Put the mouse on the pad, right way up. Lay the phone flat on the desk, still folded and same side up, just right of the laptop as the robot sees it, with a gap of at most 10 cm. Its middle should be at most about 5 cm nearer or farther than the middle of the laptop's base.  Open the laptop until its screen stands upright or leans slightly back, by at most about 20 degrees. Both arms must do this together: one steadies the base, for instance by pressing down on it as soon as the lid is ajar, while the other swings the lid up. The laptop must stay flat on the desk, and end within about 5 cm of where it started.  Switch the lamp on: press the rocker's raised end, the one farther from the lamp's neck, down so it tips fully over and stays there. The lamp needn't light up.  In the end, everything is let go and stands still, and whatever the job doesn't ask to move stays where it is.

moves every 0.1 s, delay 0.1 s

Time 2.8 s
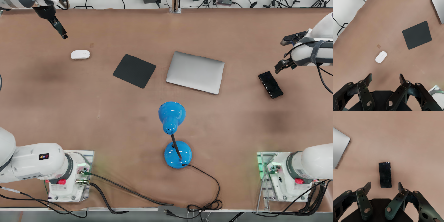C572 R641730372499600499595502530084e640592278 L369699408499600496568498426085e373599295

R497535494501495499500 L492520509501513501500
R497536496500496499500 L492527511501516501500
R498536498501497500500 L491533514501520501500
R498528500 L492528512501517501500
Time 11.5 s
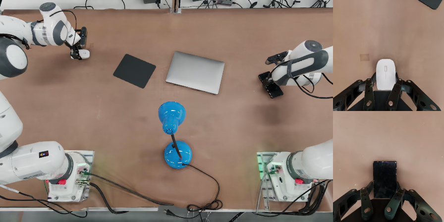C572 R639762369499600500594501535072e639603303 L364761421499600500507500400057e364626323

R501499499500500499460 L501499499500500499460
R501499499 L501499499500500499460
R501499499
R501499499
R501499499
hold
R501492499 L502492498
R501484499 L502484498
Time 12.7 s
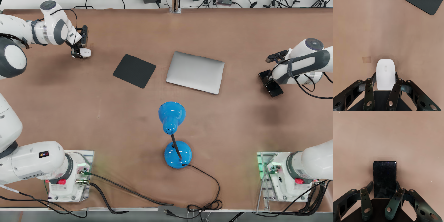C572 R638759371499600501594501533072e638601300 L368758421500600501507501400057e365625322

R474475508499512500490 L538483480
R470480511499514499490 L543485478
R477485509499511499490 L533488482
R476488511498511499490 L534489483
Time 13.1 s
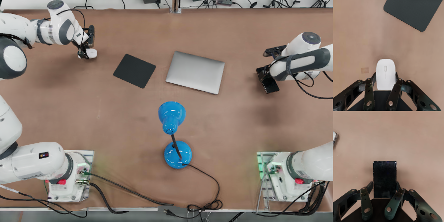C572 R630753373498600502597501523072e636599296 L379755417501600500507500400057e369621320

R476490512498513499490 L535489484
R473491515498515499490 L540489482
R479493513499511499490 L531490485
R478497514499511499490 L533490485
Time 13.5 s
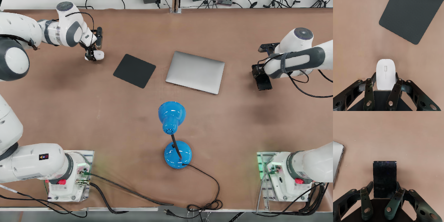C572 R622750376498600501599502511072e633599296 L390754414501600500507500400057e373619319

R476501515498513499490 L535490485
R473503517498515499490 L540490483
R478504515498511499490 L531491486
R476506516498511499490 L532491486
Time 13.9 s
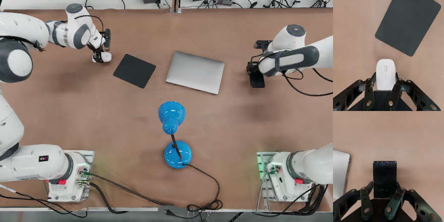C572 R614749379498600502600502499072e630600297 L401754410501600500507500400057e377617318

R475508516498513499490 L533491486
R471509518498515499490 L538492484
R477508515498512499490 L529492487
R479511515498510499490 L531493486
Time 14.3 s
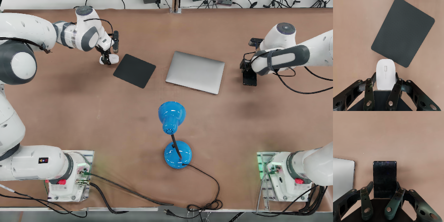C572 R607751382498600502599502487072e627602300 L413754406502600499507499400057e381617317

R481514514498510499490 L532493486
R481517514498511499490 L537493485
R485514512498509499490 L528493488
R489515510498506499490 L530494488
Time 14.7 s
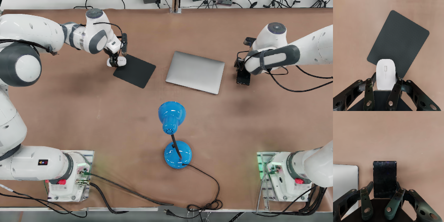C572 R601754385499600502598501478072e624605304 L424754403502600499507499400057e385616316

R492514508499505500490 L532495488
R495514507499504500490 L537497487
R496511507499504500490 L529497489
R496509507500503500490 L528499490
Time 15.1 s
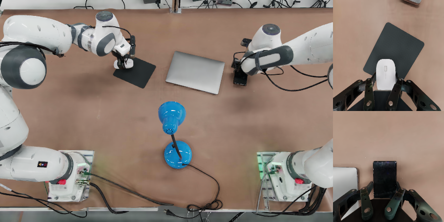C572 R599758386500600501597500476072e622608307 L434754399501600499507499400057e389616316

R495508507 L525501492
R495507507 L523503494
R496506506 L520504495
R496506506 L517507497
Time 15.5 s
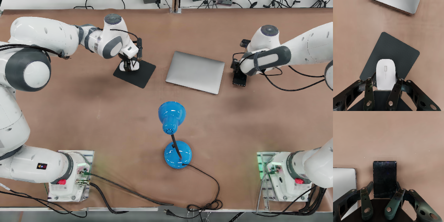C572 R599760386500600500597500475072e621609308 L442754396501600500507500400057e392617315

R497506506 L514509499
R497506506 L511509501
R497506507 L510509502
R496505507 L507509504
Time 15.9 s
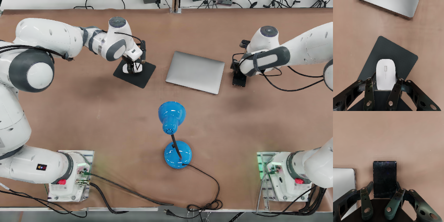C572 R599761386500600500597500475072e621610309 L446756393501600500507499400057e394618315

R496503507 L505510505
R496503506 L504509507
R496502506 L503509507
R496502506 L502506508
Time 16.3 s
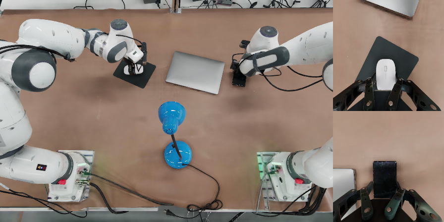C572 R599761386500600500597500475072e621610309 L446759393501600499507499400057e394619316

R496502506 L502504508
R496502506 L502502509
R496502506 L502500509
R497502505 L502500509
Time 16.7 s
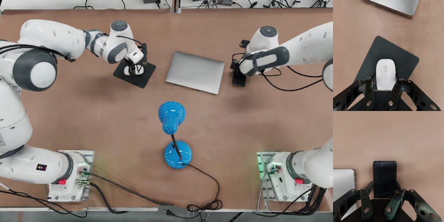C572 R599761387500600501597500475072e621610309 L447760392501600499507499400057e394619317

R498502503 L502500509
R499502501 L502501508
L502501508
L501501507
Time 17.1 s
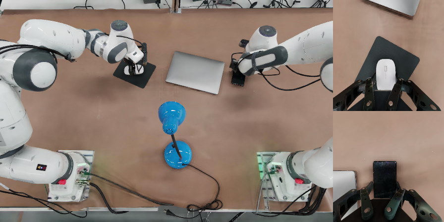C572 R598762388500600501596500474072e620611310 L447760393501600500507500400057e394619317

L501501506
L501501505
L501501505
L501501505
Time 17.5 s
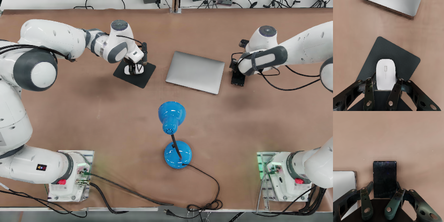C572 R598762388500600501596500473072e620611310 L447760394501600500507500400057e395620317

L501501505
L501501504
L500501502
hold
hold
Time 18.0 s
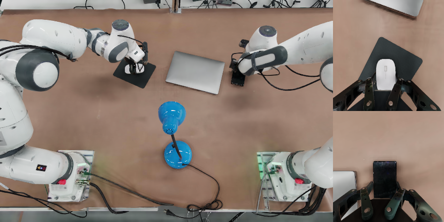C572 R598762388500600501596500473072e620611310 L447760395501600501507501400057e395620317

hold
hold
hold
hold
hold
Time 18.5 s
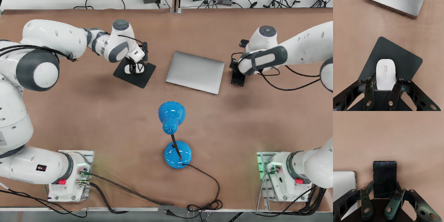C572 R598762388500600501596500473072e620611310 L447760395500600500508500400057e395620318

hold
R500500500500500500514 L500500500500500500528
R500500500500500500513 L500500500500500500528
R500500500500500500513 L500500500500500500528
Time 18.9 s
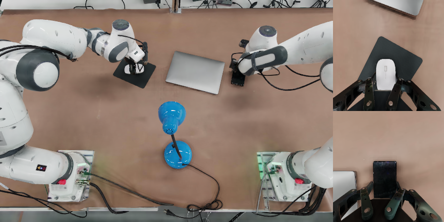C572 R598762388500600501596500473074e620611310 L447760395500600500508500400059e395620318

R500500500500500500508 L500500500500500500522
L500500500500500500511
R501501497
R501501497
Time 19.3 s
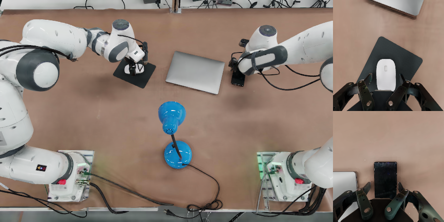C572 R598762388500600501596501473084e620611309 L447760395500600500507500400084e395620318

R501501497
R501501497
R501501497
R501501497
R501501497
R501489497 L500494499
R501478497 L500489499
R493472489497493502500 L500478499
R485468479495486504500 L501468498501500501500
R478472470494480507492 L503467495502502504500
R475478464493476508492 L505470492504503507500
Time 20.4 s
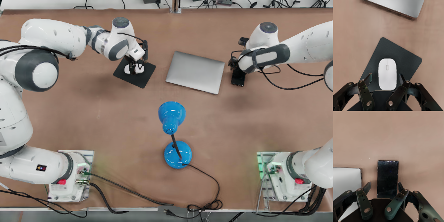C572 R595757387498600499598502480084e621609307 L447757396499600501507501400084e396619317

R476485462493475509488 L507477489505505509500
R478489462494475509500 L508483487506505510500
R479491464495474510492 L508488487506506510500
R479491464495474510500 L507490487506506510500
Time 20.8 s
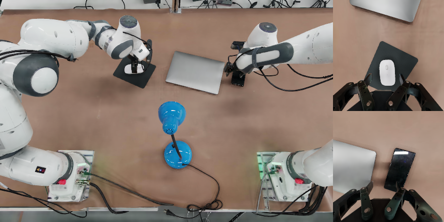C572 R586754377490599492599510503072e623606304 L450751395491599506503507400084e399616313

R478490465495474511492 L508491487507507509500
R478489465496475511500 L508490487507507508500
R477489466497475512492 L510490487508508507500
R478489466497475512500 L510490485508508506500
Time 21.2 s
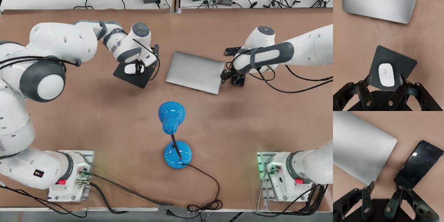C572 R577754368483597484594521527064e624605304 L455750393482597515495514401084e404616310

R478489465498475512492 L512490484508509505500
R478489466498475513500 L514491483508509503500
R478489466499475514492 L516492483508510501500
R479490467499475514500 L517492483508510500500
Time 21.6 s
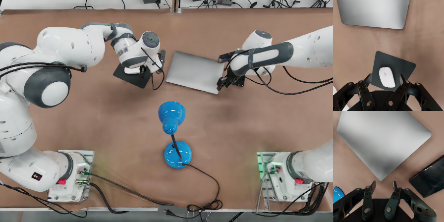C572 R569753358475594476581533548055e625605303 L461749391478594524485522403084e408615307

R479490468500476514492 L517493483508510499500
R478491468500476515500 L517493483508510498500
R477492468501477515492 L518494483508510496500
R477493468501477516500 L518494483508510495500
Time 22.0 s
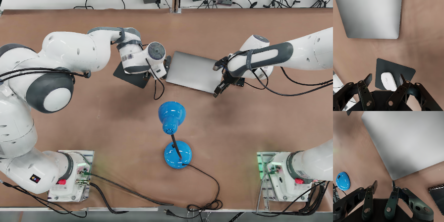C572 R561752349469590470562544565047e626604303 L468748389481592535476530408084e411615304

R476494469501477516493 L518494483507510494500
R475495469501477517500 L517494483507510494500
R474496470501478518492 L517494483507509493500
R473497471501478519495 L517494483507509493500
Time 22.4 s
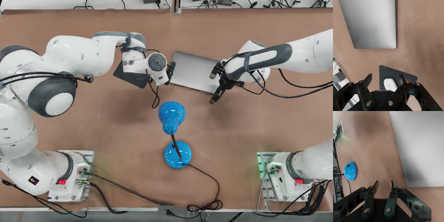C572 R553751339463586463539550577040e627605304 L475749387489589545468539414084e413614302

R473497471502479519491 L517494483506509493500
R473497471502479520500 L517494483506509492500
R472496471503480520492 L516494484505509492500
R472496472503480521500 L516495484505508491500
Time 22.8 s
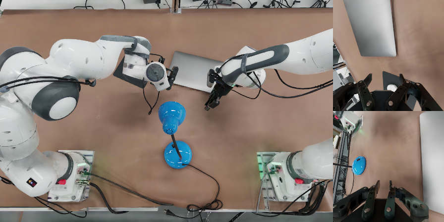C572 R545751330458580457513553584031e628607307 L482748385499585553464549421084e416614300

R471496472504481521492 L516496484505508491500
R470496473504481522500 L516497484504508491500
R470496474505482522473 L517499484504507491500
R469496475506483523477 L518501485504507491500
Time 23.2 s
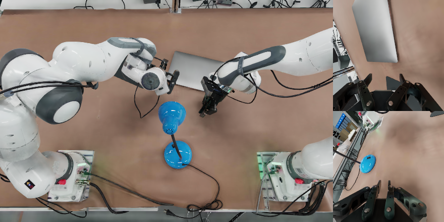C572 R538750320453572450485550585022e629610311 L488747383511580559462558428084e418614298

R468495475506484523478 L520501487504507490500
R467495475506485524495 L523502488503508490500
R467494475506485524500 L524504489503508490500
R466494475507486525500 L524506490503507490500
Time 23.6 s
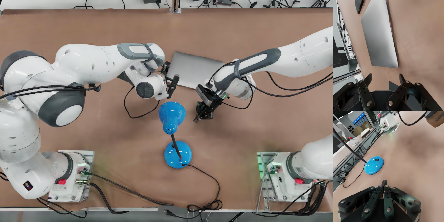C572 R530750311449565444461540583000e631616317 L493746381523574563463567435084e419615297

R464493476507486526500 L526508489502507490500
R463492476507487526500 L526509489502506491500
R462491477507488526500 L524511490501505493500
R463490480506490525500 L520512492499503495500
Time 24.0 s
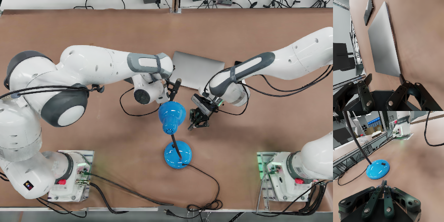C572 R522751301445558440441524577000e632623323 L501747379534567566465574443084e421616298

R467490488505493521500 L514512493498502497500
R470490493504495518500 L509510494497501499500
R473491497504496515500 L505509494497501500500
R476491499504497514500 L503508494497500500500
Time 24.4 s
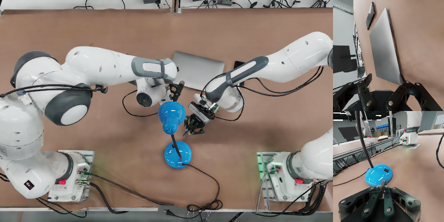C572 R515752293442551437432511572000e632632329 L506748378538565566467576444084e422619299

R478491500504497512500 L503508493497500500500
R481491502504498510500 L502507493497500500500
R482492504503499508500 L501507493497500500500
R482493504503500506500 L500507493496500500500
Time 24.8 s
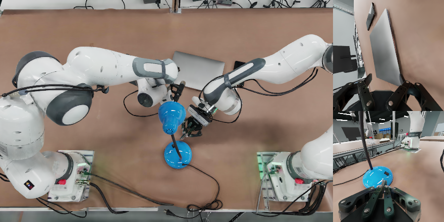C572 R512752290440548436429506570000e632637332 L507749378538565566467576445084e423619300

R482493504503500505500 L499507493496500500500
R481494503503500505500 L499507493496500500500
R482494503503500505500 L498507493496500501500
R484493505503500505500 L498507493496500501500
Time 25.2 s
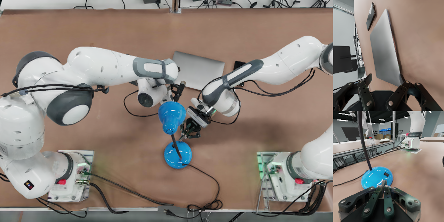C572 R511753289440547436429505570000e631639332 L507749378538564566467576445084e423619300

R485492507503500505500 L498507493496500501500
R487491509503500505500 L498507493496500501500
R488490510503500505500 L498507493496500501500
R488490510503500505500 L498507493496500501500
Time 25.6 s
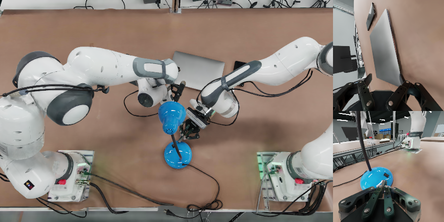C572 R510754288440547436429505570000e631640333 L507749378538565566467576444084e423619300

R488490510503500505500 L498505495
R489490510503500505500 L498503498
R489490509503500505500
R489490509503500505500
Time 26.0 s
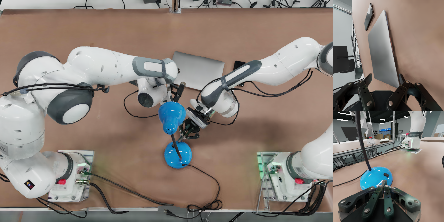C572 R510754288440547436429505570000e631640333 L507750376538567564467574442084e423620300

R489490509503500505500
R489490509503500505500
R489490509503500505500
R490491508502500504500
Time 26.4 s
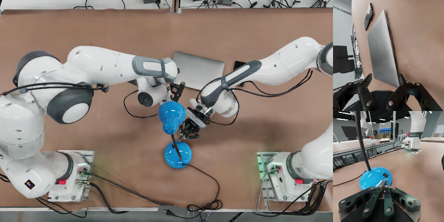C572 R509753288439547436429503570000e631640333 L507750376538567564466574442084e422620301

R494493506501500503500
R498496504
R500498502
R500498501
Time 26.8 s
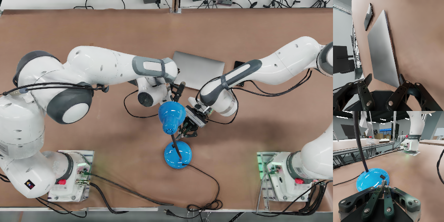C572 R507752290438547437428500570000e631641333 L507750376538567564466574442084e422620301

hold
hold
hold
hold
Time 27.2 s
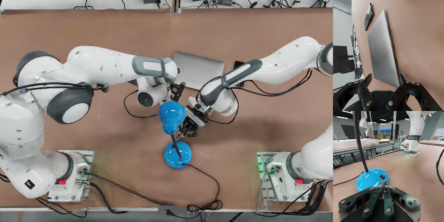C572 R507751290438547437429500570000e631641333 L507750376538567564466574442084e422620301

hold
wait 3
R499498498 L501500500
R497496497 L502500500
R496495497 L503501501
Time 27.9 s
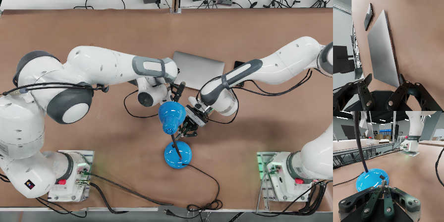C572 R506751290438546437429500570000e632642333 L507750376538567564466574442084e422620301

R495495497 L504501501
R495495497 L505502501
R495495498 L505503500
R495495498 L505503500
